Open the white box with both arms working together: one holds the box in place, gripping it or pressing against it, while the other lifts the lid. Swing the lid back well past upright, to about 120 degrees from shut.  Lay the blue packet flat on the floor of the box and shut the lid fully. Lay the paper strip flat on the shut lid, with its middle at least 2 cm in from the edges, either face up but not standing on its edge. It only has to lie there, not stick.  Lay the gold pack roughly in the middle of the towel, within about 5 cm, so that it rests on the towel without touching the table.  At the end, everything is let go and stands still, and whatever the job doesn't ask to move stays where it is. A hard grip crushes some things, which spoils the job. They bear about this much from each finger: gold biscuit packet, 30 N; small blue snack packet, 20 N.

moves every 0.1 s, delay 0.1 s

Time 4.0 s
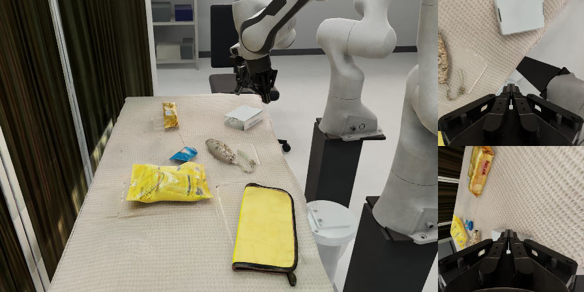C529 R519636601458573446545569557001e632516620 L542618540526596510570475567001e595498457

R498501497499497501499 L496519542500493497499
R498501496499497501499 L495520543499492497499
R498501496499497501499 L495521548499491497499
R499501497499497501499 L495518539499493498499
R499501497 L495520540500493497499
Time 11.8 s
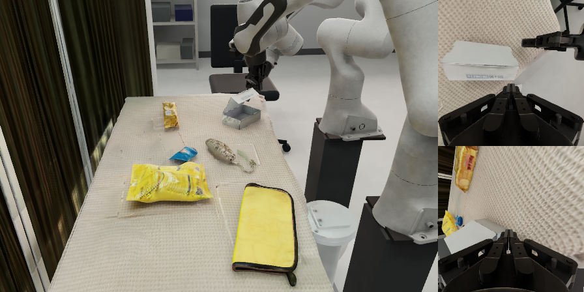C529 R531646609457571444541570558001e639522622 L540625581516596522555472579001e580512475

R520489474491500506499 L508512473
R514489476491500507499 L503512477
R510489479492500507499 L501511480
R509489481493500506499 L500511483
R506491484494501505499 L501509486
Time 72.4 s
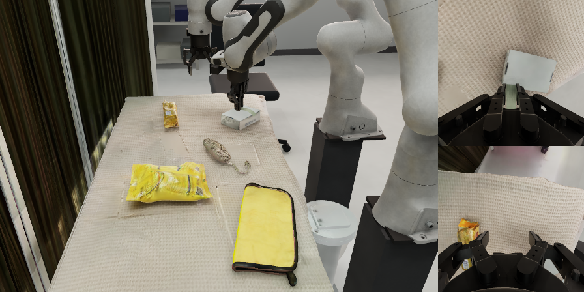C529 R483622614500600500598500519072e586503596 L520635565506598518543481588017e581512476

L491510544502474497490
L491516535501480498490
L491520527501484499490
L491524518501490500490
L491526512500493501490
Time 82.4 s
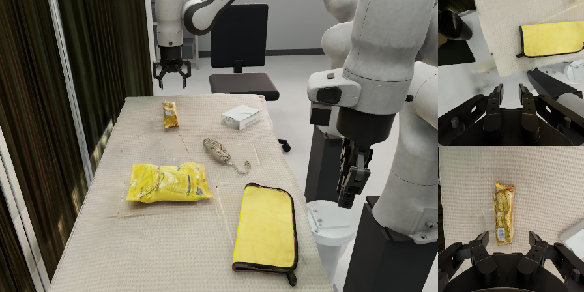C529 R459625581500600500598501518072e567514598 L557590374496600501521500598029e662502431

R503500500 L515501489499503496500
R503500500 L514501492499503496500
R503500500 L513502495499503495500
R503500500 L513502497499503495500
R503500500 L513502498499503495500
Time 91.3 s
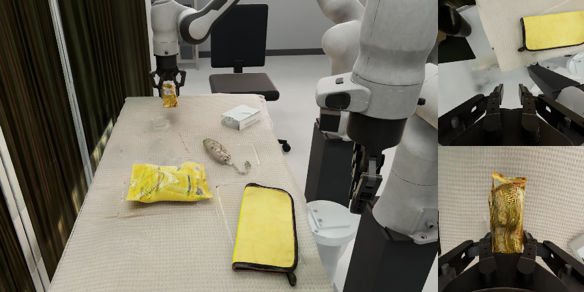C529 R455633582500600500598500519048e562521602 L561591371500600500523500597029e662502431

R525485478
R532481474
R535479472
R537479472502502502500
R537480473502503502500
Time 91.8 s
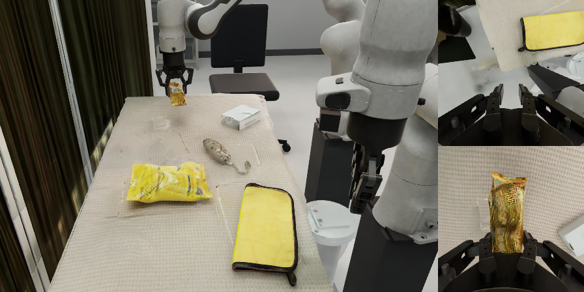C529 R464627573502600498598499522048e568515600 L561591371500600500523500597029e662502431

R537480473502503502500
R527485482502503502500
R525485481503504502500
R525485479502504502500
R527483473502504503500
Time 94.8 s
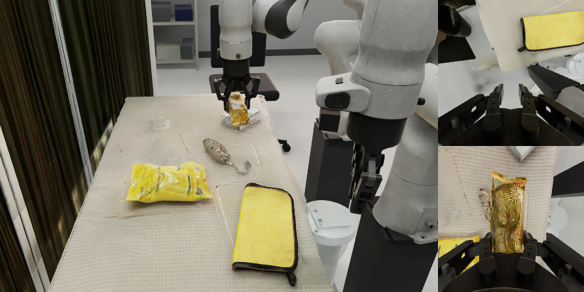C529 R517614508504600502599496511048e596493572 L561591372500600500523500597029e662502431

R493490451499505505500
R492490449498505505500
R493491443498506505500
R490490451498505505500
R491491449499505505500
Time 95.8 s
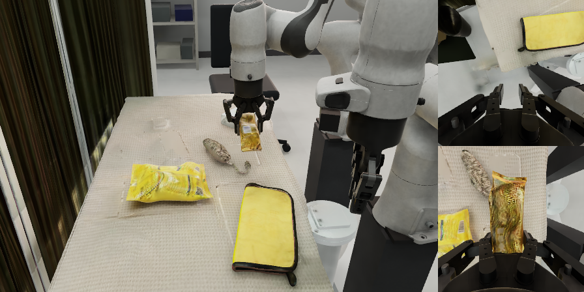C529 R524619481504600502600496503048e598494547 L561591372500600500523500597029e662502431

R494490438498505505500
R493489447498504505500
R494489445498504505500
R496489443498505504500
R497489437498505504500
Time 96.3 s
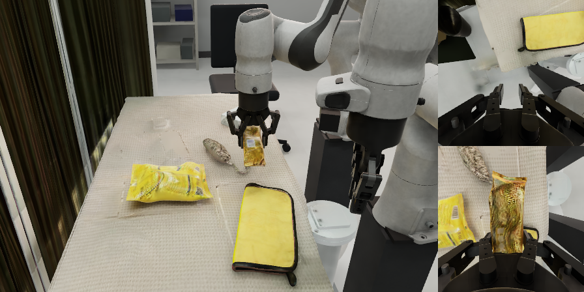C529 R527621468503600503600497499048e600497535 L561591372500600500523500597029e662502431

R496487446498504504500
R497488444498504504500
R498488443498505503500
R500487437498506503500
R498485446498504503500
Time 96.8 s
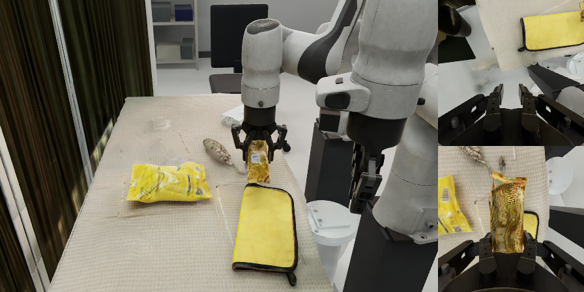C529 R530624454502600503600498495048e602502525 L561591372500600500523500597029e662502431

R498488444498504503500
R498491443497505503500
R499493438497505502500
R497490447497504502500
R496498452497503503500
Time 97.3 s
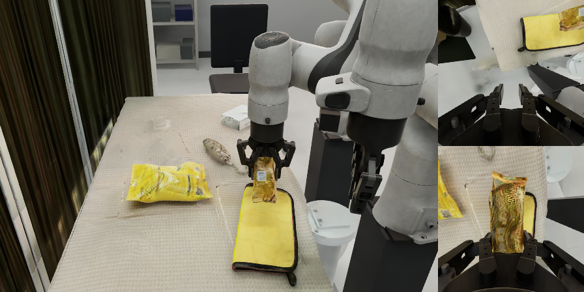C529 R533628441502600503600498491048e603508515 L561591372500600500523500597029e662502431

R495503458497503503500
R495505462497503503500
R495504463496503503500
R494499465496502503500
R493495467495502504500
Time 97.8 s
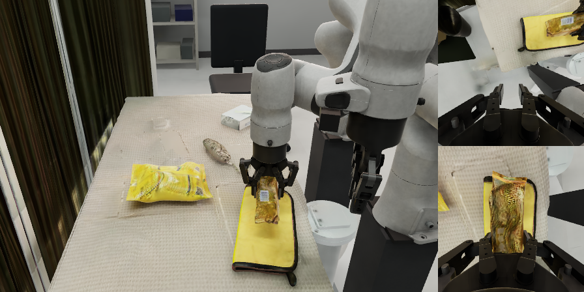C529 R534637435503600505599497489048e602514508 L561591372500600500523500597029e662502431

R492491470495501504500
R492488471495501504500
R493487472494501504500
R493486472494501504500
R493487473494501504500
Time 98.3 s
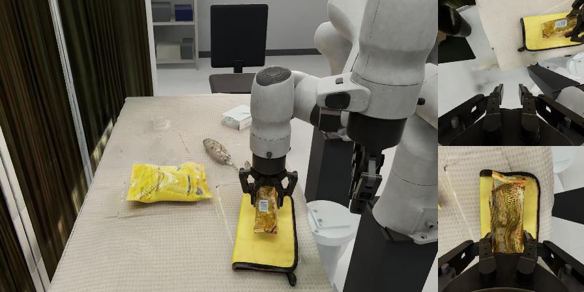C529 R534642433503600506599498488048e601518505 L561591372500600500523500597029e662502431

R494487473494501504500
R494484473494500503500
R494481473495500503500
R494479473495500503500
R494477473494500504500
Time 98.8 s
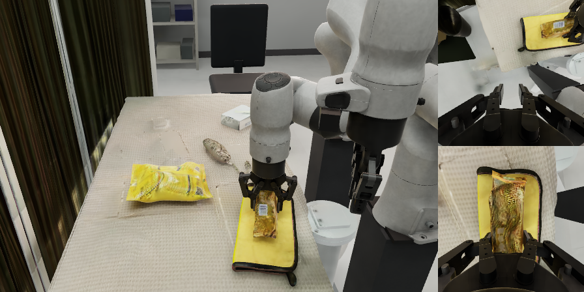C529 R534645433503600506599498487048e601519504 L561591372500600500523500597029e662502431

R494477473494500504500
R494477473494500504500
R495477474495500503500
R495477474495500503500
R495477474495500503500
R495477474495500503500
R495477474495500503500
R496479477495500503500
R498485485497500502500
R500491494
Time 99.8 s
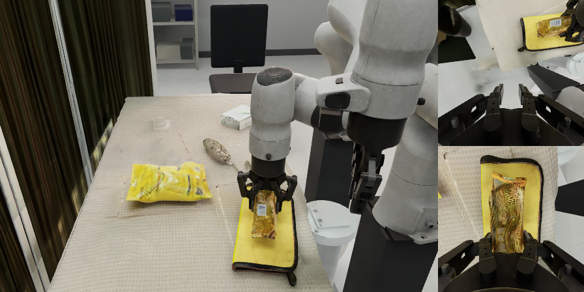C529 R532641428501600502599499488048e601519503 L561591372500600500523500597029e662502431

R501496499
R502497501
R502497501
R501497502
R501497502
R501497502
R501497502
R501497502
R501497502
R501497502
R501497502
R501504502
R501510502
R501518502
R500524502
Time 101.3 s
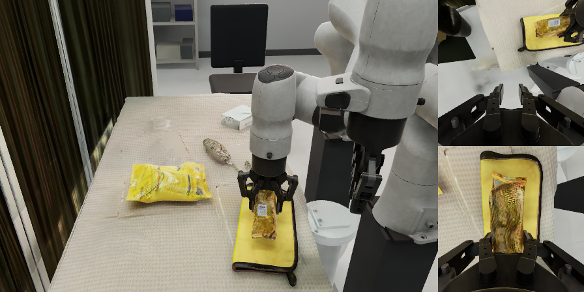C529 R533640426501600501599499487048e601519503 L561591372500600500523500597029e662502431

R499528502
R497530502
R497524501
R497517500
R497511499499500500524
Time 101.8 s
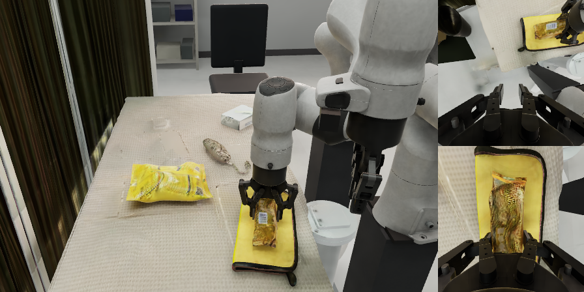C529 R533647427500600502599500488048e600522502 L561591372500600500523500597029e662502431

R498507498498500500524
R498506498499500500520
R499506499499500500511
R499506499
R499506499
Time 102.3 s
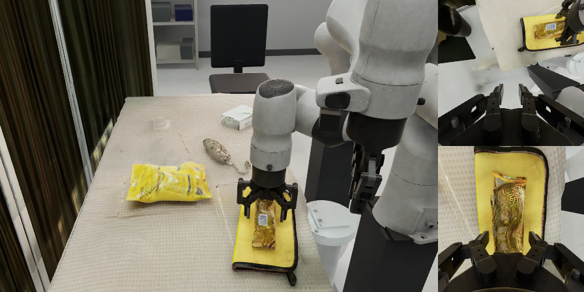C529 R533648427500600501599501487072e600522501 L561591372500600500523500597029e662502431

R500506499
R500506499
R500506499
R500506499
R500506499
R499506500
R499496500
R499484500
R499464500
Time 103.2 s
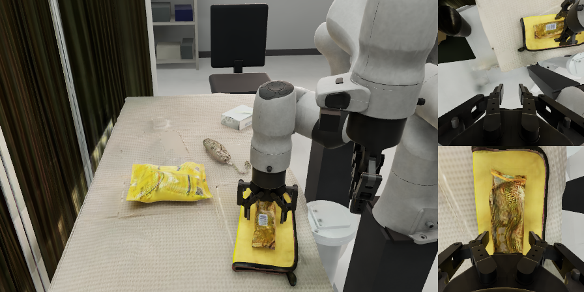C529 R533649427500600501599500487072e600522501 L561591372500600500523500597029e662502431

R499446500
R500432503
R502425505
R504433507
R505445508
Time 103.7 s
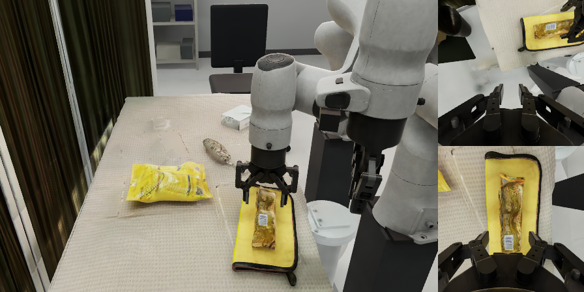C529 R531632424500600498599500488072e600516507 L561591372500600500523500597029e662502431

R504465509503501500500
R503481510504501500500
R502492510504501501500
R502496510505500501500
R501496509504500501500
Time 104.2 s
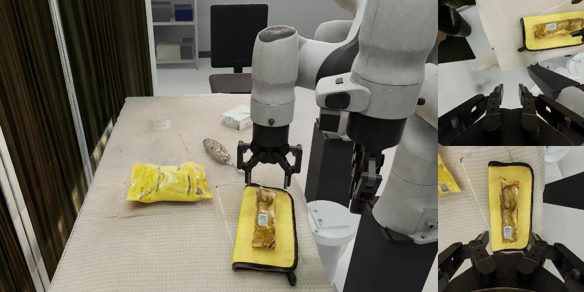C529 R532622424501600497599499487072e601511512 L561591372500600500523500597029e662502431

R501496509504500501500
R501496509504500501500
R501496509504500501500
R501496509504500501500
R501496509504500501500
R501496509504500501500
R501496507503501501500
R501496504
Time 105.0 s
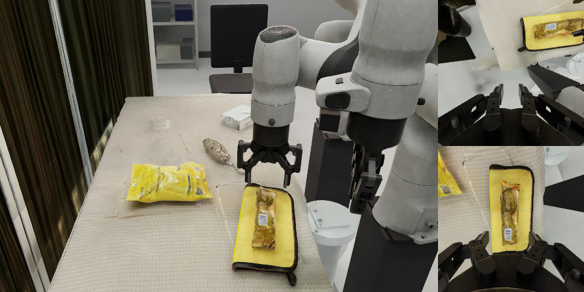C529 R532622426500600499599500488072e601511512 L561591372500600500523500597029e662502431

R501497503
R501497502
R501498502
R501498502
R501498502
R501498502
R501498502
R501498502
R502498501
R502498501
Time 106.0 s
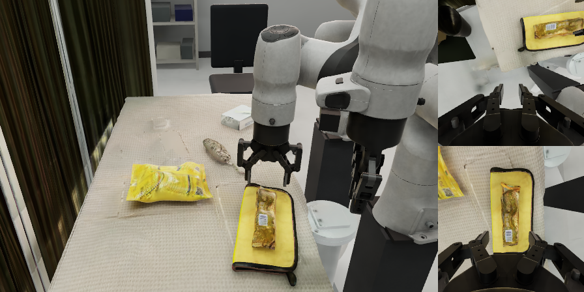C529 R532621426500600500599501487072e601511512 L561591372500600500523500597029e662502431

R502499501
hold
hold
hold
hold
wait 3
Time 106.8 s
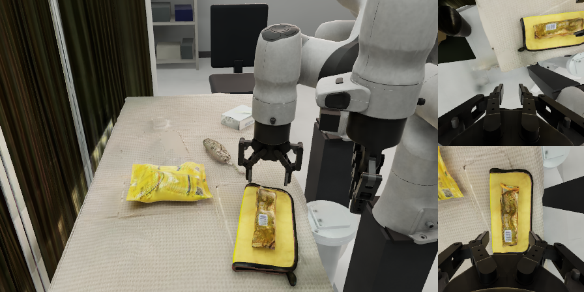C529 R533621427500600501599500487072e602511512 L561591371500600500523500597029e662502431

hold
hold
hold
hold
hold
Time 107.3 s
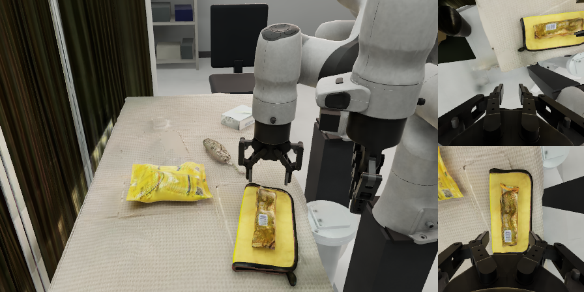C529 R533621427500600500599500487072e602510512 L561591371500600500523500597029e662502431

hold
hold
hold
hold
hold
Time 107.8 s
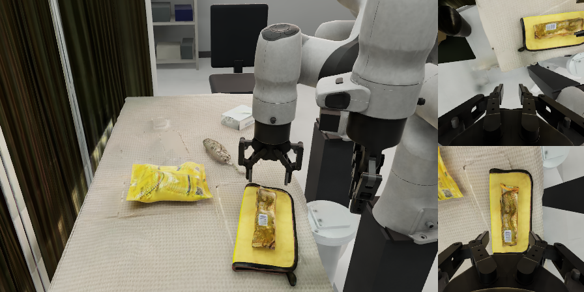C529 R533621427500600500599500487072e602510512 L561591371500600500523500597029e662502431

done
